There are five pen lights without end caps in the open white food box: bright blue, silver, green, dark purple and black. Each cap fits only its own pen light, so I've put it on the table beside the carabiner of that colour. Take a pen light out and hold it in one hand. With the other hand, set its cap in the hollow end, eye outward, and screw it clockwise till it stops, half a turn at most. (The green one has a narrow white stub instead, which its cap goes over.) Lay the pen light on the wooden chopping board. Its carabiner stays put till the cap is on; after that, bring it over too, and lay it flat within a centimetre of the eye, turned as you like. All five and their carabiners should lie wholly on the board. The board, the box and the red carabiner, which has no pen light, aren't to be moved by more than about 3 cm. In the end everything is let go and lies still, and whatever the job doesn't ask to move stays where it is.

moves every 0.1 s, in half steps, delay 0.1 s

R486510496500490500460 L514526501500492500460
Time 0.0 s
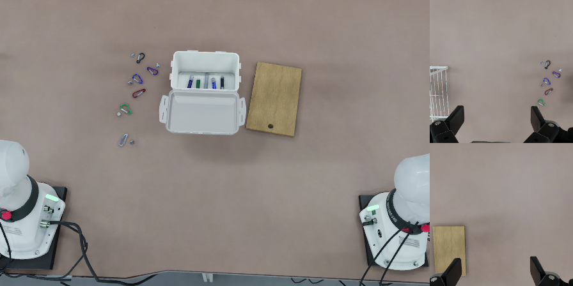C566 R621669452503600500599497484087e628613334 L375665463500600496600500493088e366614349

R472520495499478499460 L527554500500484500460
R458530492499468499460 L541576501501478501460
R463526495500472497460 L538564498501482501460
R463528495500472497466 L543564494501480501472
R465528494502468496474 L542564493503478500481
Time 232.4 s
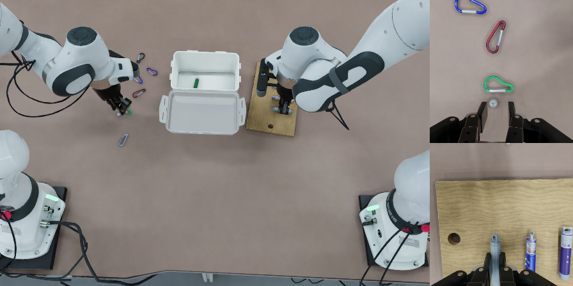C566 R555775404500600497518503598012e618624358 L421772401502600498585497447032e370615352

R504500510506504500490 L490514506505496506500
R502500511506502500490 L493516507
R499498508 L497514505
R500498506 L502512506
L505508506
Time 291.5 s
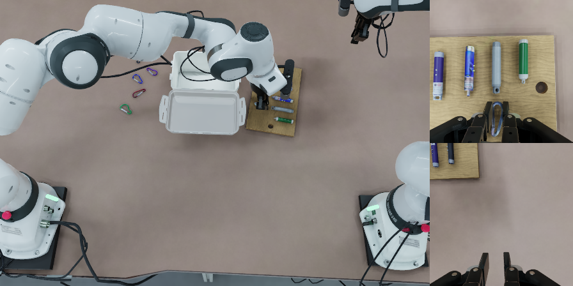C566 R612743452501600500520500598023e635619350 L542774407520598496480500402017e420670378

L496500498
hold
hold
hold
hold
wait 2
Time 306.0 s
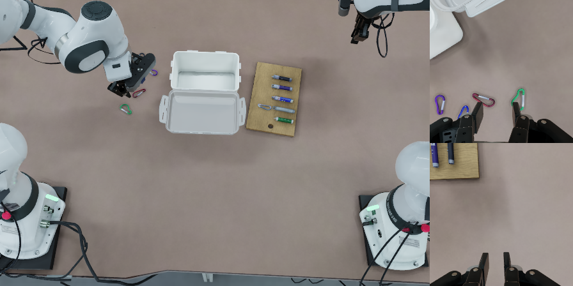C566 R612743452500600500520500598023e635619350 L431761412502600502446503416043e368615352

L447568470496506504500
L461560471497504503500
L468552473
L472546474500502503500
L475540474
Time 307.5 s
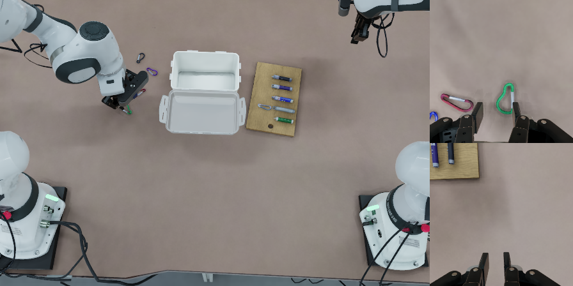C566 R612743452500600500520500598023e635619350 L425776411501600500443500418043e365622365

L485510484
L485510484
L487510482
L490508482
L492504485
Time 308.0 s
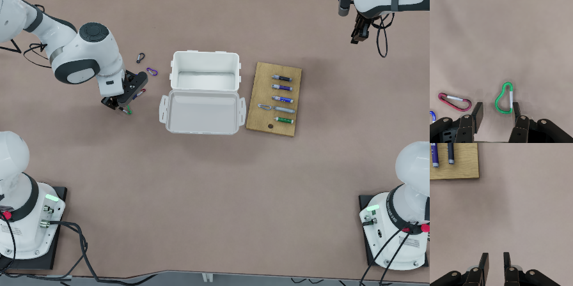C566 R612743452500600500520500598023e635619350 L424777410500600500443500418043e365622365

L495502491
L496498498
L496496501
L497496503
L497496503
L497496503
L497496503
L497496503
L497496503
L497496503
L497496503
L497496503
L496498501
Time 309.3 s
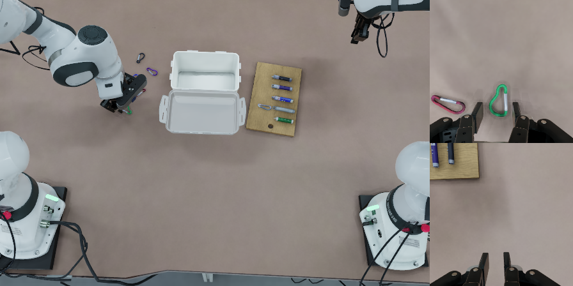C566 R612743452500600500520500598023e635619350 L423777409500600500443500418043e365622365

L497498500
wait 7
L501504501
L500508503
L500510503
L500514503
L503514503
L506514500
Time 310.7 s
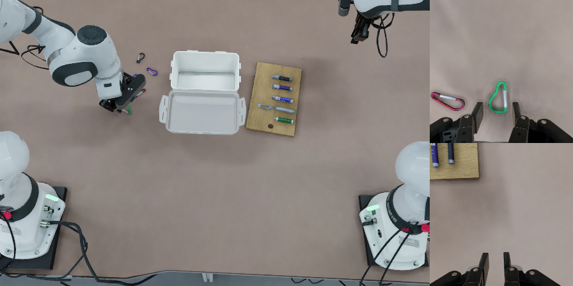C566 R612743452500600500520500598023e635619350 L422778409500600501443500418043e365622365

L510514499
L511514498
L511516498
L511516498
L511516498499502499495
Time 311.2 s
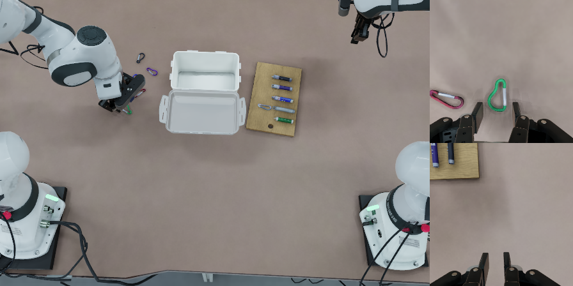C566 R612743452500600500520500598023e635619350 L421778409499600501443500418043e365622365

L513514499497502497495
L513514499497500497492
L513514499
L513516499497500497494
L513514499
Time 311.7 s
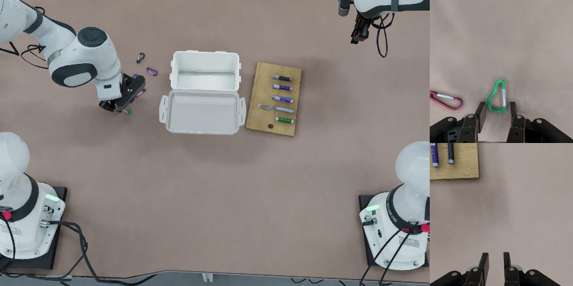C566 R612743452500600500520500598023e635619350 L422779409499600501443501418035e365622365

L510512502497500497495
L509506508
L509506508
L508506506
L507506505
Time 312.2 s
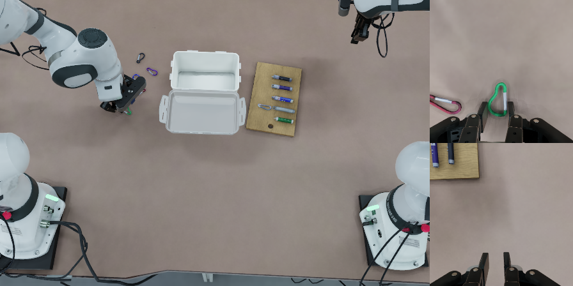C566 R612743452500600500520500598023e635619350 L422779409500600501443501418030e365623366

L505506503
L504506502
L503506500
L501506499
L501506499
L501506499
L501506499
L503506497
L503506497
L503506497
L502506496
L500506497
L500506497
L500506497
L500506497499500501491
L500504497499500501491
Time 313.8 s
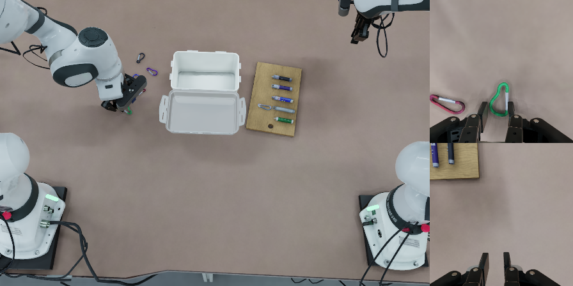C566 R612743452500600500520500598023e635619350 L423779409500600501443501418030e365623367

L500504497499500501470
L499498496499500501475
L511456512499500501475
L521416530499500501475
L537380539
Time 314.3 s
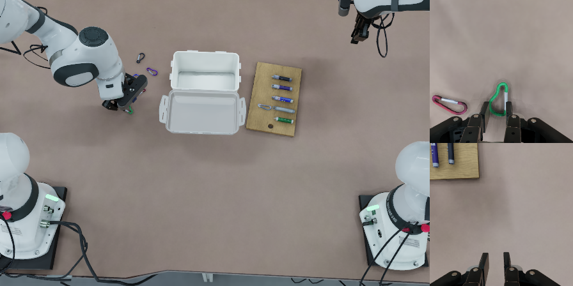C566 R612743452500600500520500598023e635619350 L426777410502600500444501417026e365622365

L538356546500500506490
L552362526502494509490
L569378503502488511490
L575406482501486510490
L577428472499484508490
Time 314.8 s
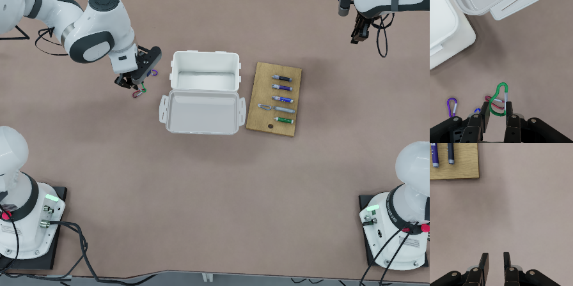C566 R612743452500600500520500598023e635619350 L441755417503600501448502415026e367617357

L574440469498482507490
L548458473498486507490
L551462473495486507490
L557464474495486507490
L572462473496484504490
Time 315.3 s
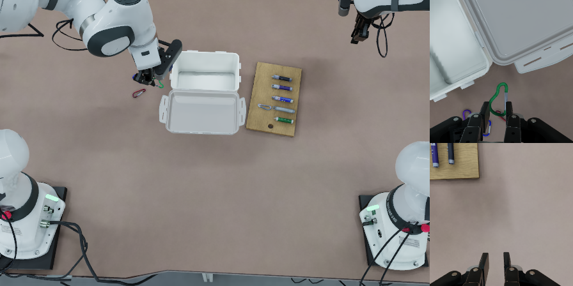C566 R612743452500600500520500598023e635619350 L454748415501600502455503411026e372617355

L558470475496488504490
L565476474494488502490
L568482477493488504490
L581484477494486502490
L565488483496490504490
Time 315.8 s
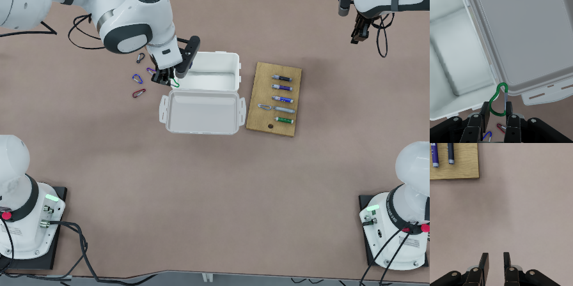C566 R612743452500600500520500598023e635619350 L468743411501600502464503407026e376619358

L571492480496490504490
L575494482496490504490
L585492481496488504490
L568492483496492504490
L572492482496492504490
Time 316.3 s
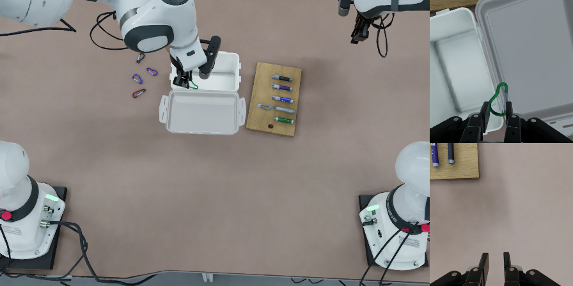C566 R612743452500600500520500598023e635619350 L482743408501600501471501404026e382624364

L576490483497490503490
L589488483498488504490
L572488485498490504490
L576486481498490504490
L580486482499490501490
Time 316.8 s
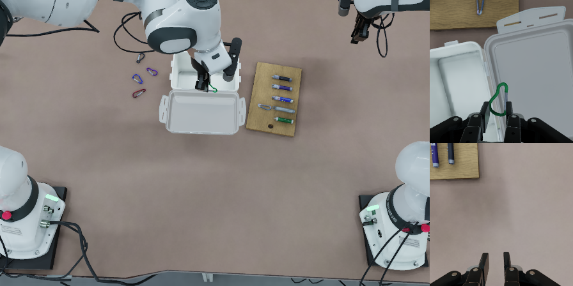C566 R612743452500600500520500598023e635619350 L495744406501600501479501402026e391630369

L590484484499488501490
L570482486499492501490
L576482483497492503490
L582482484497490503490
L595480483499488501490
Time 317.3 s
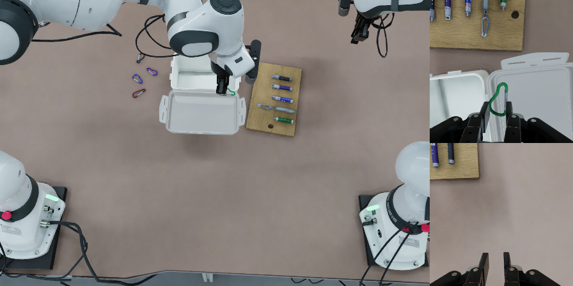C566 R612743452500600500520500598023e635619350 L509745404500600500486500401026e400637372

L577478485499492501490
L582478481499492501490
L585478481499490501490
L595476483499488501490
L577474485499490501490
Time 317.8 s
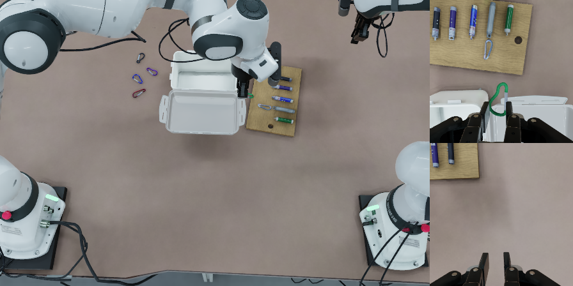C566 R612743452500600500520500598023e635619350 L523746401500600501495501400026e410645372

L575496485497492500490
L570516486497494500490
L569528487497494500490
L553546488
L539556490
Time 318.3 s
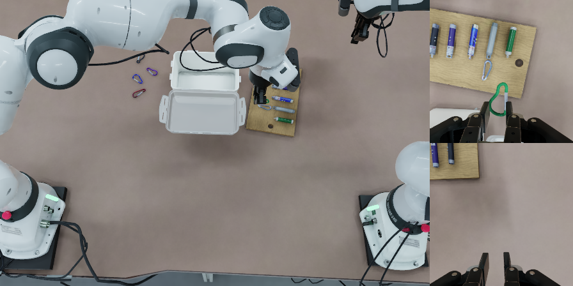C566 R612743452500600500520500598023e635619350 L534754399499600502500502400026e420656370

L523556493
L519548497
L520534498498502494490
L520512498498502494490
L520500496498502494490
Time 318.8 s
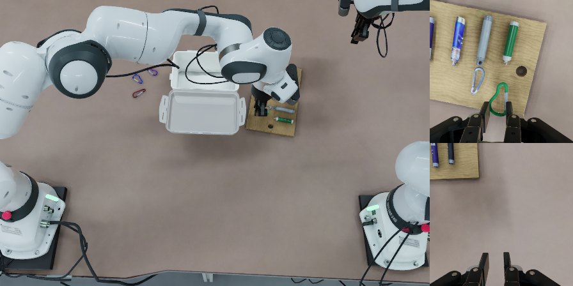C566 R612743452500600500520500598023e635619350 L534770399497600500501500400026e425665371

L520492496
L523490496
L523488496
L523484496
L523482496
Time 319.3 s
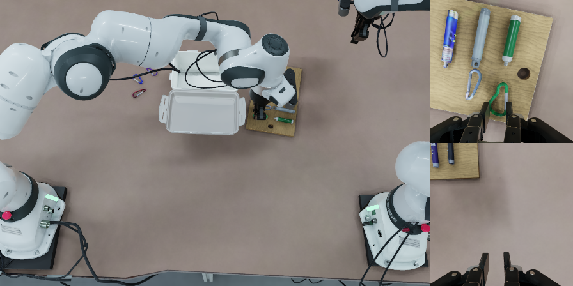C566 R612743452500600500520500598023e635619350 L534775399497600500501500400026e426668372

L523482496
L523478496
L524478497
L524478497
L523478496
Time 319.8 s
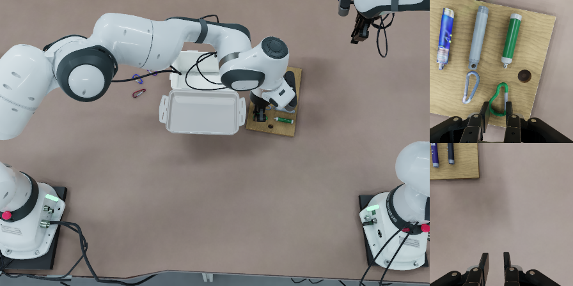C566 R612743452500600500520500598023e635619350 L535777399497600500500500400026e426669372

L523478496
L522476494
L520476496
L520476496
L520476496
L519478494
L514478495
